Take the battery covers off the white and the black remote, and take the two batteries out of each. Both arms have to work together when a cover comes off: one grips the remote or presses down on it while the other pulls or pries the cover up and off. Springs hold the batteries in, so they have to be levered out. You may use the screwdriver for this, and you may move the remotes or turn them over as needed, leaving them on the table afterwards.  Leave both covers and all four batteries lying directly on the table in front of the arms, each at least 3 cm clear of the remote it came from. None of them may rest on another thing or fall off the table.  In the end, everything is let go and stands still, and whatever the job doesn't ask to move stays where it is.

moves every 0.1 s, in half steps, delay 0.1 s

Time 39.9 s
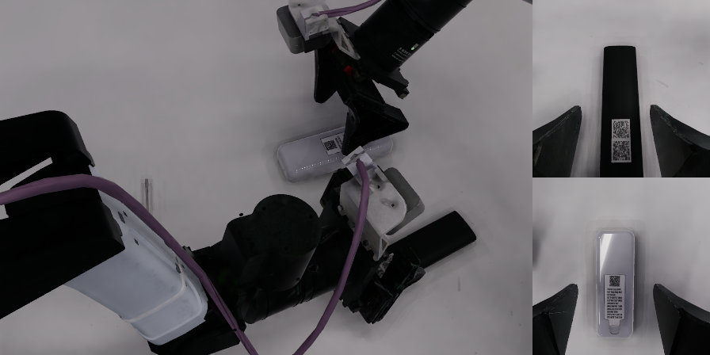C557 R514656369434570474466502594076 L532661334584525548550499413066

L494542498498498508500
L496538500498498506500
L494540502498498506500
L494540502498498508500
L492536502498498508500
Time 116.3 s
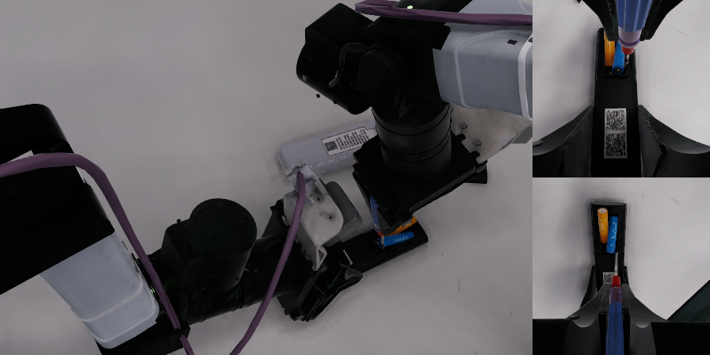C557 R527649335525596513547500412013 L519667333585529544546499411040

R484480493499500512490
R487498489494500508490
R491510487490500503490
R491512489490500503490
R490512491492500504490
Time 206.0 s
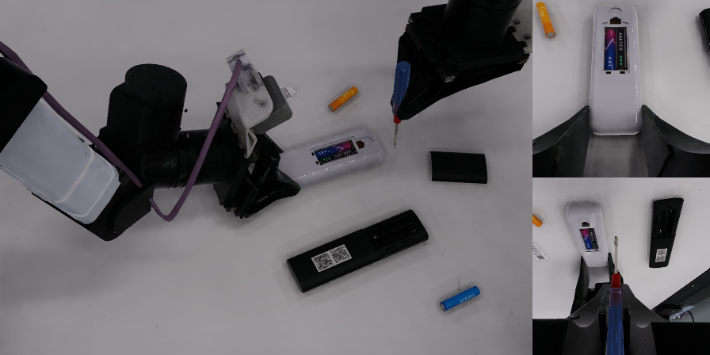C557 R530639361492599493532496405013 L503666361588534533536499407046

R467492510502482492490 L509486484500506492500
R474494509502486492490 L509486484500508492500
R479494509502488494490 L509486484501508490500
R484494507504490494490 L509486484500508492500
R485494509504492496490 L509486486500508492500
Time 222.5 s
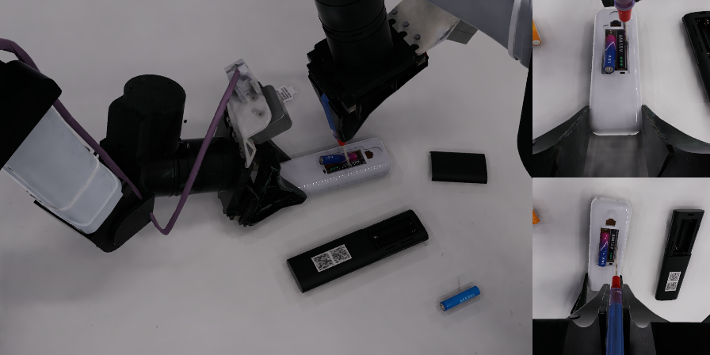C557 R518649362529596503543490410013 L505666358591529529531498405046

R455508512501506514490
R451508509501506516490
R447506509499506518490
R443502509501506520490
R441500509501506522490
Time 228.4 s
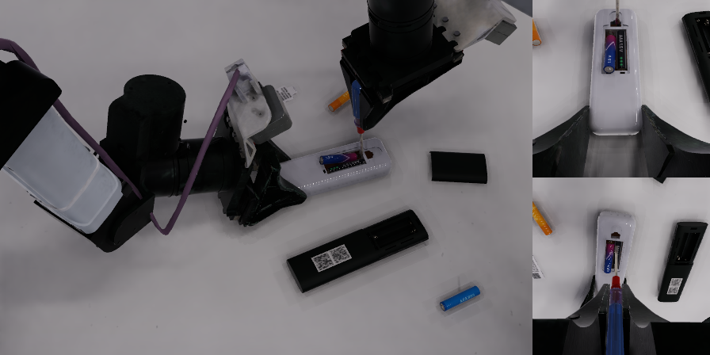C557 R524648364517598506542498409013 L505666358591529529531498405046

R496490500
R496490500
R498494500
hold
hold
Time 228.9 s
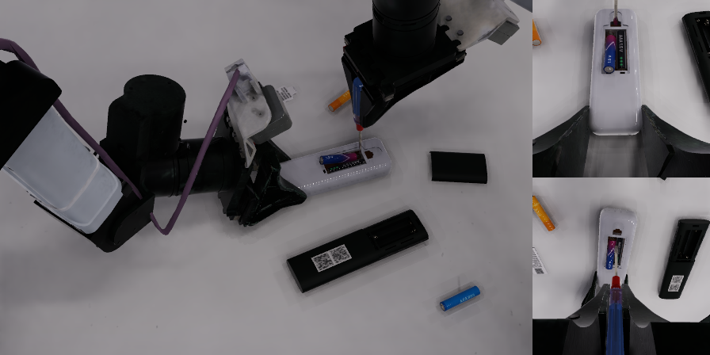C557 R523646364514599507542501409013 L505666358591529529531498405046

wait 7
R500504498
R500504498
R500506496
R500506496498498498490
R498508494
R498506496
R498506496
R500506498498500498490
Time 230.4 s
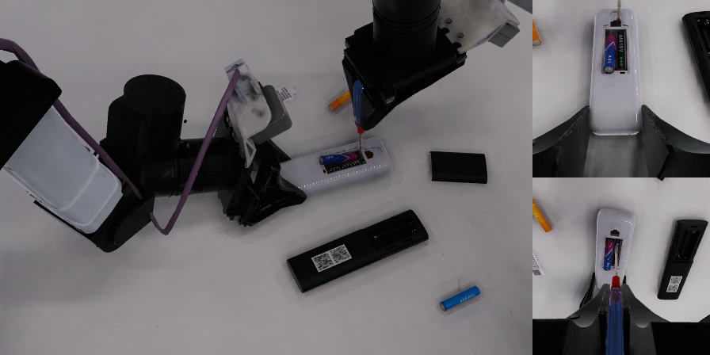C557 R524647364515599506542499409013 L505666358591529529531498405046

hold
hold
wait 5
R498502500
R498500500
R498502500
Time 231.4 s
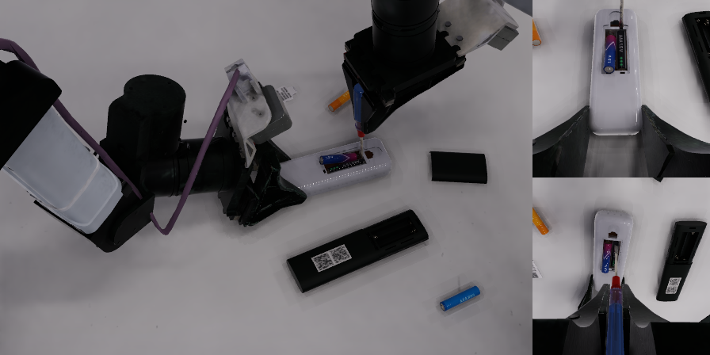C557 R524648364515599505542498409013 L505666358591529529531498405046

R498504500498498500490
R498506500
R498508500498498498490
R498508500
R498506500498500498490
R498508500
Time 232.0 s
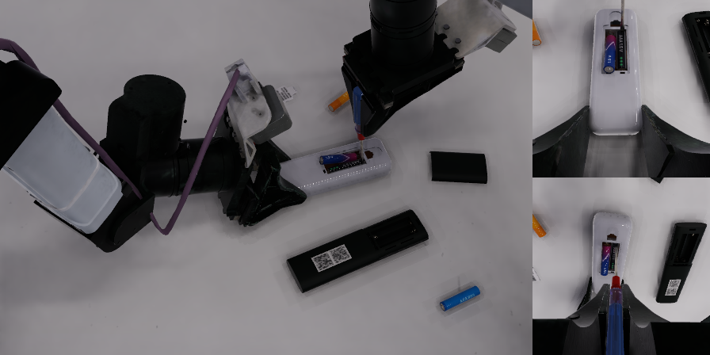C557 R524649363516599504542497409013 L505666358591529529531498405046

R498512500
R500500500500500500490
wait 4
R502500500
R506500502
R508500502500502500490
R510500505
R514500505500504500490
R514500505
R514500505
R516500505500506500490
R516500505
R516500505
R516500505
R516500505
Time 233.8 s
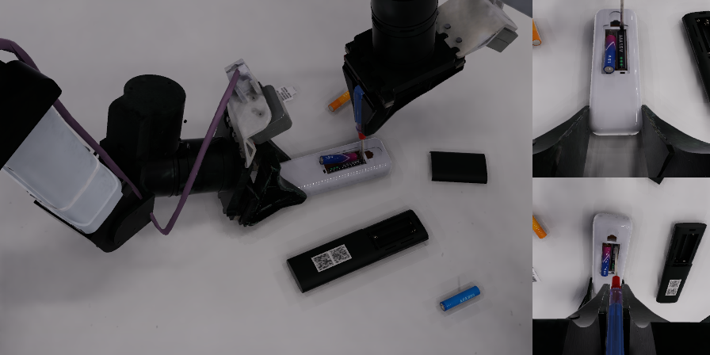C557 R524649364516599504541497409013 L505666358591529529531498405046

R512500503
R510502501
R510502501500500498490
R508502500500498500490
R508504500500496500490
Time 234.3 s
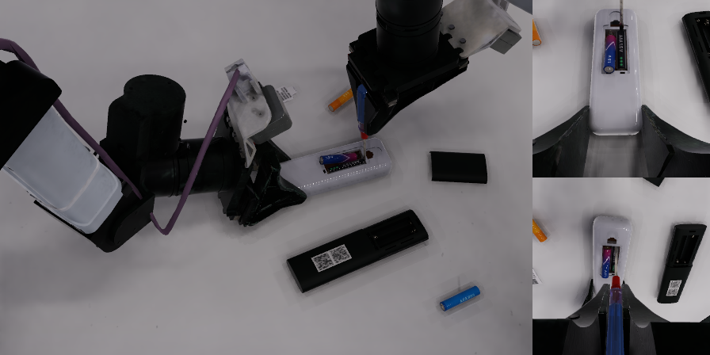C557 R525650364515599503540497408013 L505666358591529529531498405046

R506506500498496502490
R506506500498494504490
R506508500498496506490
R506510500496496506490
R508512498496498504490
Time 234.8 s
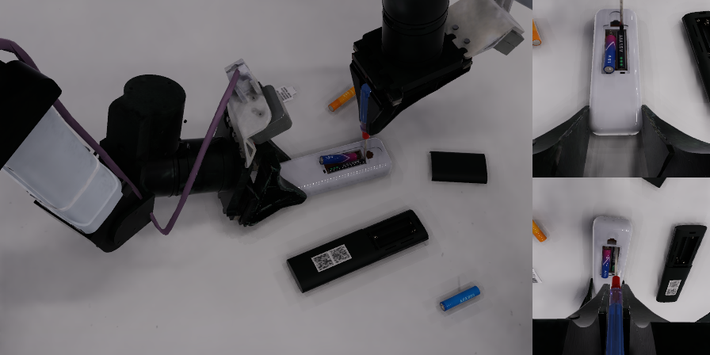C557 R525650364511599502541497409013 L505666358591529529531498405046

R508512498
R506512498
R506510498
R504510498
R504510498
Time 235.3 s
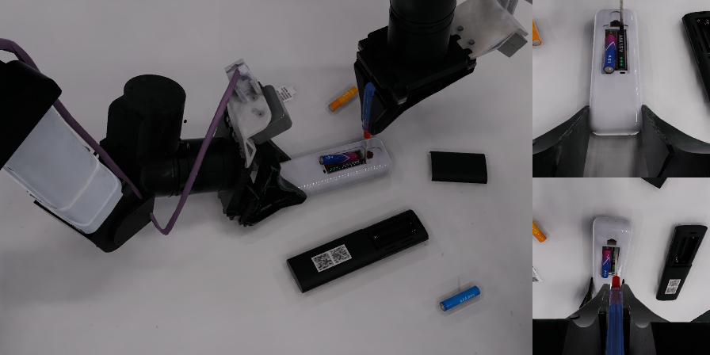C557 R526650364509600501541497409013 L505666358591529529531498405046

R504510498
R504510498
R504510498
R504510498
R502510498498498504490
R500508498495496510490
R502506500493496518490
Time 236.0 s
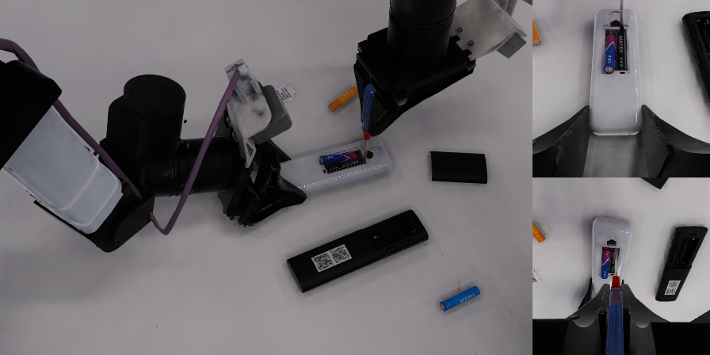C557 R526651364508600500542497409013 L505666358591529529531498405046

R502500500493496526490
R504500500492496532490
R504498500490496534490
R502496500490494534490
R502494500490494534490
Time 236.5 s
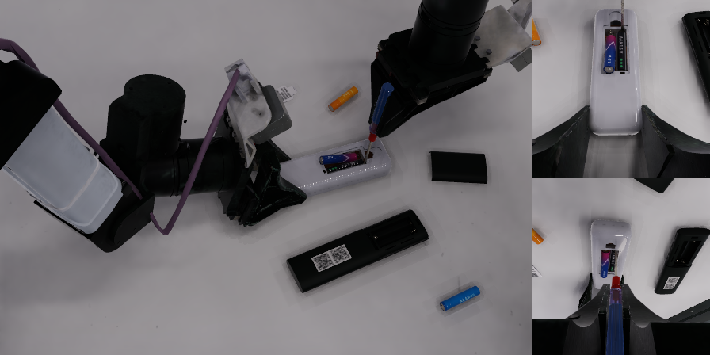C557 R528652365492599494541498409013 L505666358591529529531498405046

R500494500492494532490
R498492500492496532490
R496490498493496528490
R494488498493498524490
R490488497495498518490
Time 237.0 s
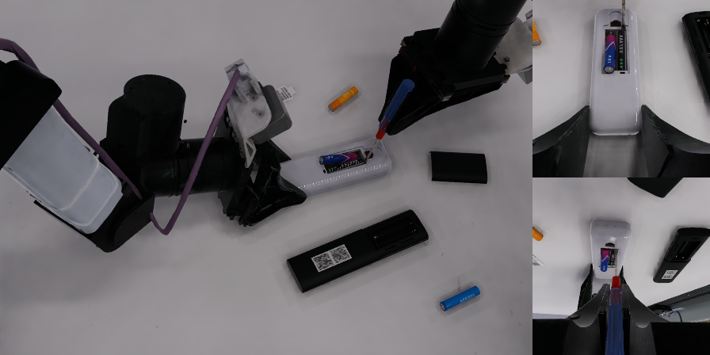C557 R530652365477597490541501409013 L505666358591529529531498405046

R488488497495498514490
R484488495495496512490
R484486495495496512490
R482484495495498510490
R482482497495498510490
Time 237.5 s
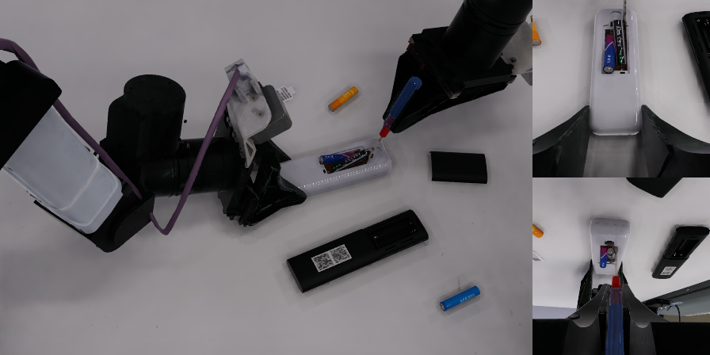C557 R531651365475596490541501409013 L505666358591529529531498405046

R486480497496498508490
R486476497496498508490
R488472499498498508490
R490466499500498506490
R488462501502498508490
R488456503506498508490
R484454505506498508490
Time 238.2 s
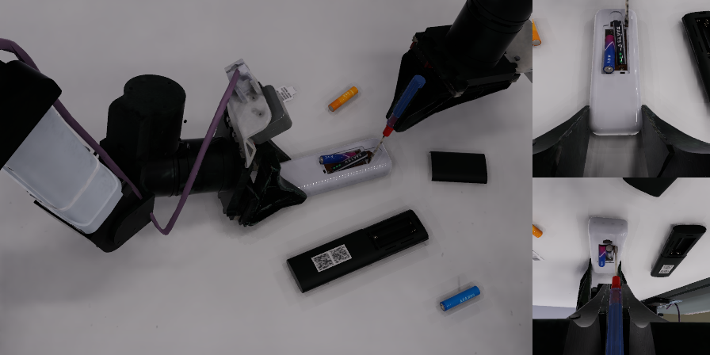C557 R532650365475596489541500409013 L505666358591529529531498405046

R482452505508498508490
R482454507509498511490
R480456507509498511490
R480456507509498511490
R480456507509498511490
R480456507509498511490
R480458507509498511490
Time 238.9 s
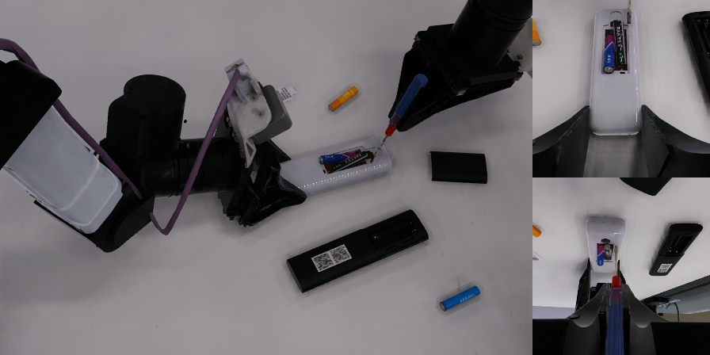C557 R532650365475596488541500409013 L505666358591529529531498405046

R482460507509498511490
R484470505506498508490
R486486501502498506490
R490500497
R494506496
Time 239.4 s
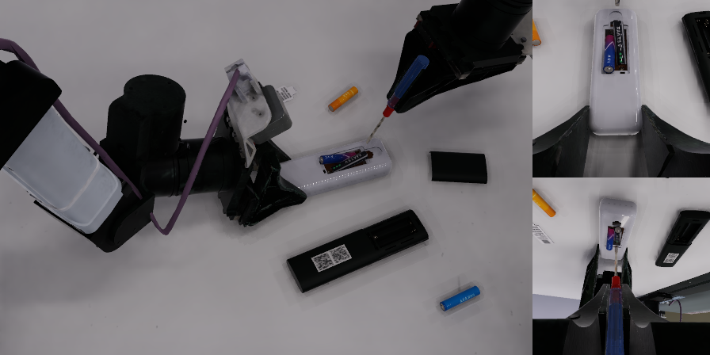C557 R531644367472596493541506409013 L505666358591529529531498405046

R496508498
R498508498
R498508498
R498508498
R498508498
R500508498
R500508498
R500508500
R502508500
R502508500
R502506500
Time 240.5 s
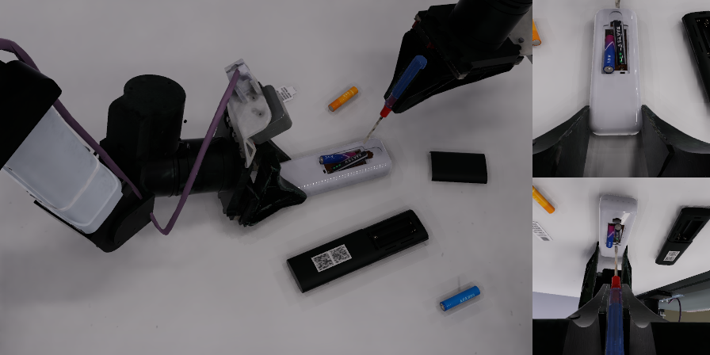C557 R530644366471595493541506409013 L505666358591529529531498405046

R502504500
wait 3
R524502501499502490490
R546504504499504480490
R573500514500506470490
R593494525502508464490
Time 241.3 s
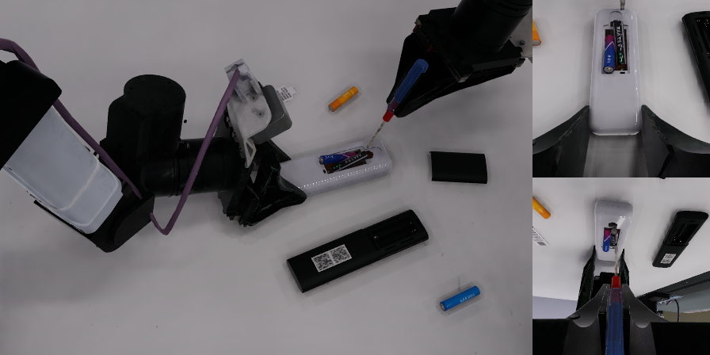C557 R533645365476597491542502409013 L505666358591529529531498405046

R604486536506510462490
R610484540508512462490 L500498500
R610482540506512462490 L500498500
R598484537506512466490 L500496500
R582486534505510472490 L500492500500498500530
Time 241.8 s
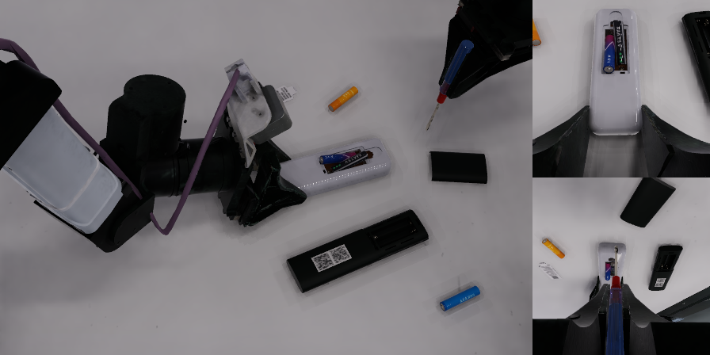C557 R549643373494600496536499407013 L505666358591529529531498405046

R565486527505510480490 L500490500500498500530
R545488518505506486490 L500490502500498500525
R533488514505504490490 L500488500
R526492507502504492490 L500482500
R520492507502504494490 L500476500
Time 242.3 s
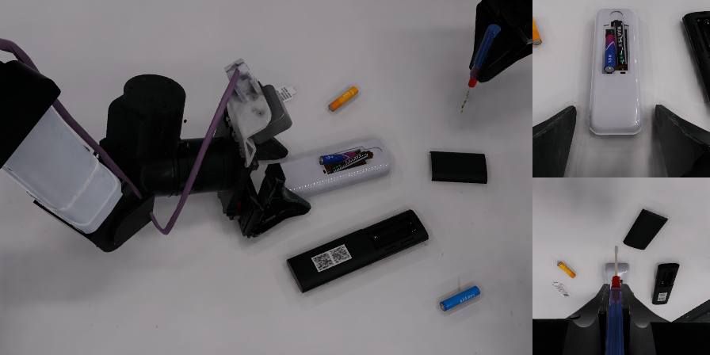C557 R554643376500600497534498406013 L505666359591530530532498405075

R520490507502504494490 L500460502
R520490507502504494490 L502446500
R518492507502504494490 L506434504504500498500
R512496503 L509420511508500498500
R506500500 L527414521512498501500
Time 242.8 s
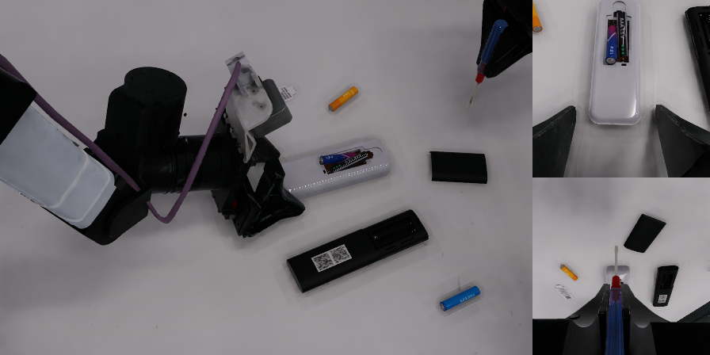C557 R557642377502600498533498405013 L503666357587538531536493407076

L546406532514496503500
L574406546518494509495
L594404549517494511495
L600402547519496511490
L592408545518498509490
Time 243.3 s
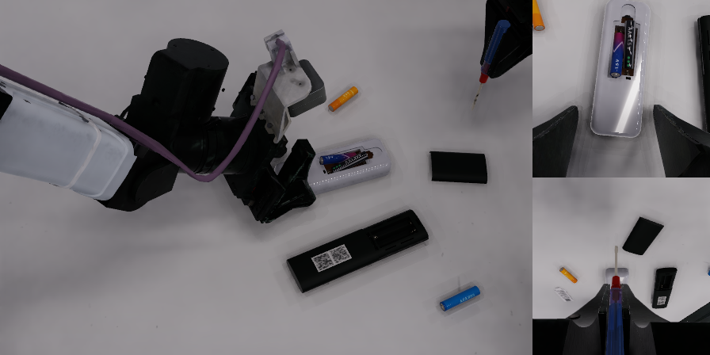C557 R557642377503600498533497405013 L509662360578553533542494410070

L574424540516498505490
L564440533514500503491
L561444527514502499494
L567436528516504495500
L571424530519506489500
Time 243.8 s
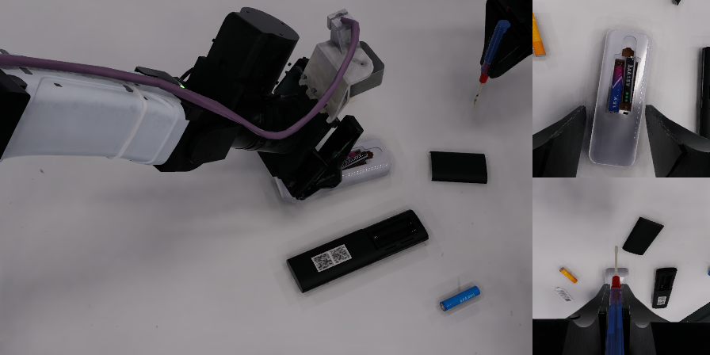C557 R557642377503600498533497405013 L514663362568565534547497412057

L566418532521508483500
L565422529519508483495
L565426525519510483495
L569426526519510481490
L567426526521510479490
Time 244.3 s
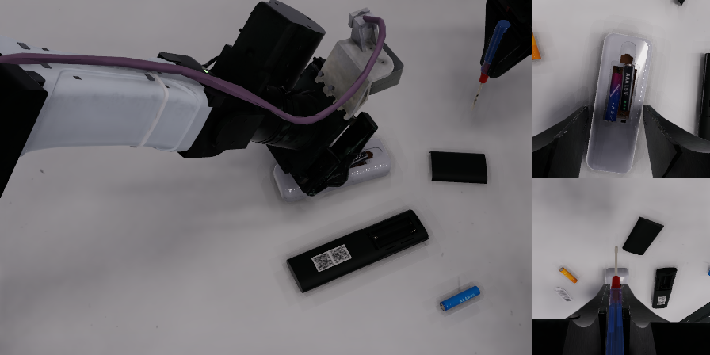C557 R557642377503600498532497405013 L516663362564570532547497412051

L565426527521510475490
L563426529523510475491
L563426529523510475495
L563426527523510475495
L563426527523510473495
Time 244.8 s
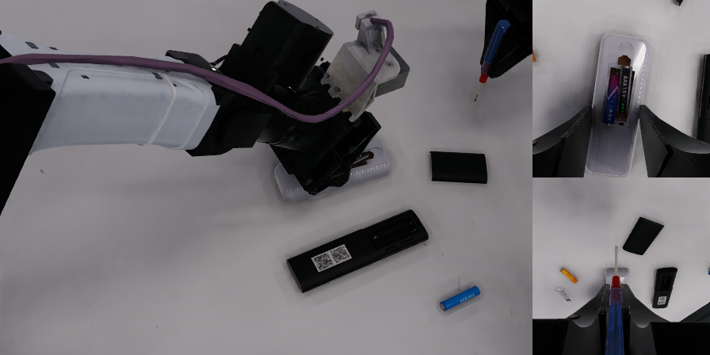C557 R557642377503600498532497405013 L516664362564570532547497412045

L563426527523510473505
L563426527523510473500
L563426527523510473500
L559428527521510475500
L553430527521508475500
L543438528519506477500
L531452524517504481500
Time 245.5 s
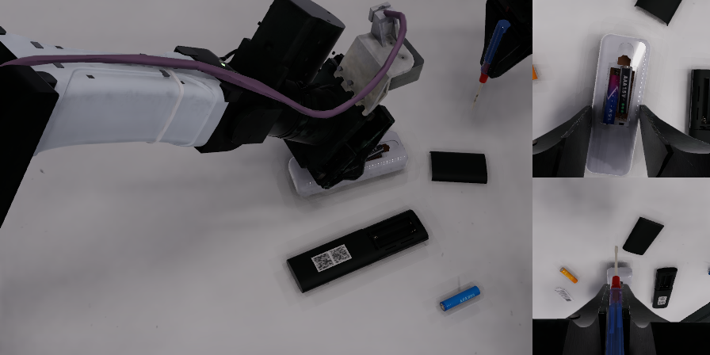C557 R557642377503600498532497405013 L522660363568566532544498410045

L521464517513504487500
L513470515511502491500
L509478511508502492500
L504484508504500496500
L500490504
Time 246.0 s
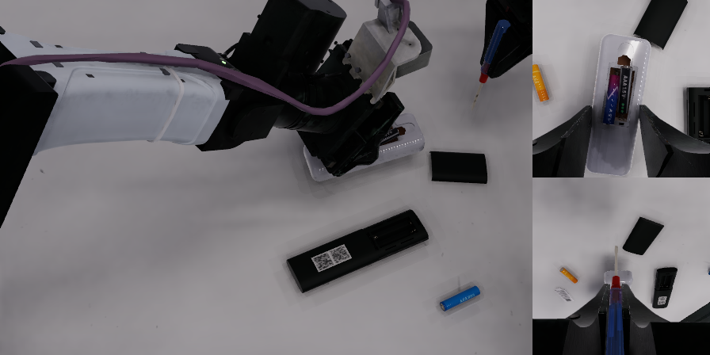C557 R557642377503600498532497405013 L525656365572560534542500409045

L498494500
L498496500
L498496500
L498496500
L498496498
L498498498
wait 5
L494498506500490500500
L491498514500480500500
L485502523498466500500
L480506531496452500500
L478510531496444498500
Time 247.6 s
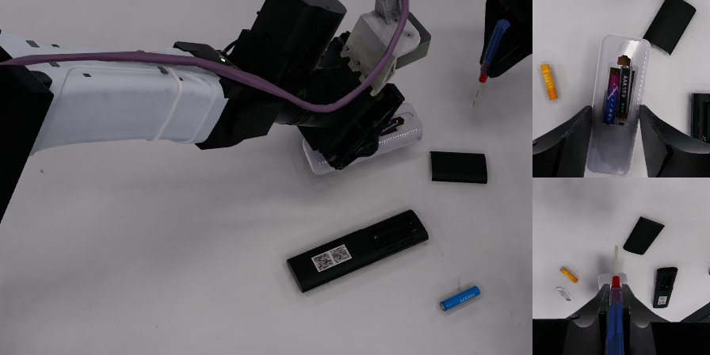C557 R557642377503600498532497405013 L523655368568560541551501414045

L478512531496440498500
L478514533496440498500
L478516533498440498500
L480520531498448498500
L487524527498456500500
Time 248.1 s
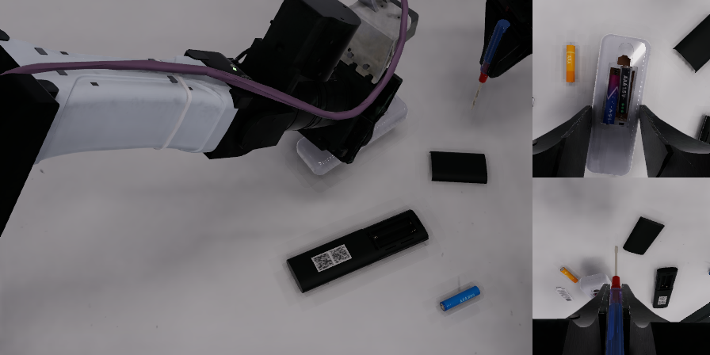C557 R557642377503600498532497405013 L521655371554561558574499433045

L491532520496468502500
L493544514496478504500
L492560506494486508500
L490572499491490512500
L490570499491492512500
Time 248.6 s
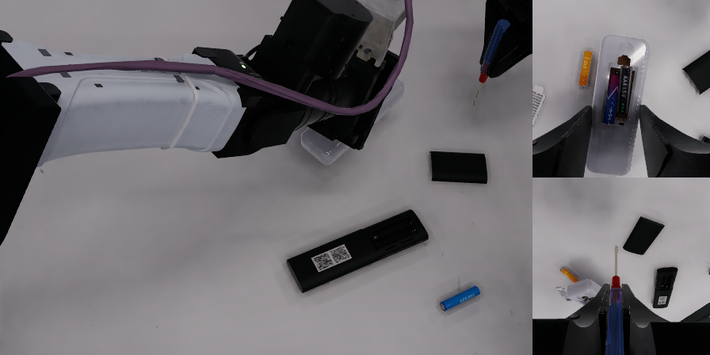C557 R557642377503600498532497405013 L521654373549559564580498440045

L490564499491494510500
L490560499491494510500
L490558499491494510500
L490560499491494510500
L490558499493494510500
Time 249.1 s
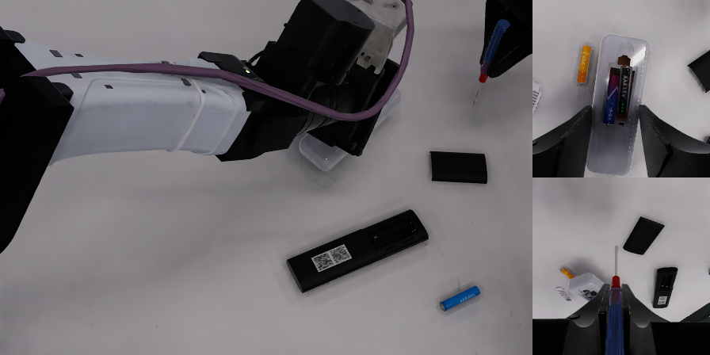C557 R557642377503600498532497405013 L521656373548561563580499440045

L492556500494494508500
L492552500494494508500
L492552500494494508500
L492552500494494508500
L492552500494494508500
L492546500494494508500
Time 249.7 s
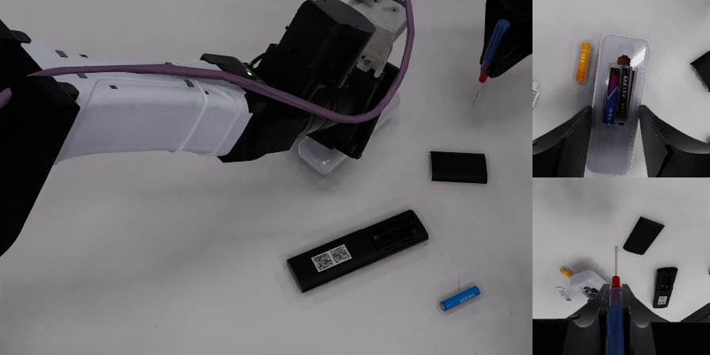C557 R557642377503600498532497405013 L521660373546563563581499441045

L494528502498496504500
L498502502
L500490502
L502480502504500496504
L504470502504500494500
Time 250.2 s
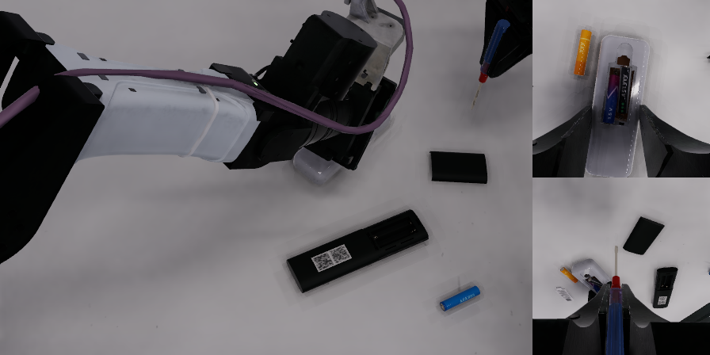C557 R557642377503600498532497405013 L520663373544565562582500443045

L506456502506500492500
L508440504509500490500
L508434504511500489500
L508428504511500489500
L508428506511500489500
L506432506511500489500
L506440504509502490500
